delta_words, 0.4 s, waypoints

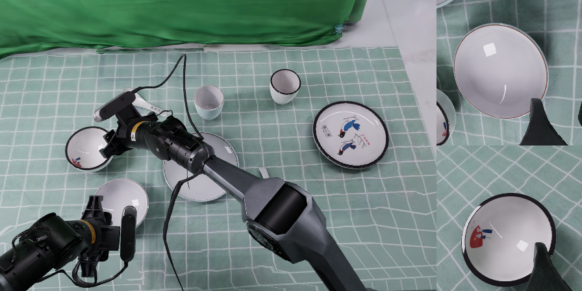R -214 796 412, -61 69 39, 66 17 74, 37. L -207 787 181, 7 96 27, -4 28 -96, 36. Camera 885, 2 90 43, 100 -2 0

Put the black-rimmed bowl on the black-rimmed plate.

R left 36 down 47 away 22 tipaway 0 close 1 L right 1 up 2 tipright 1 close 1
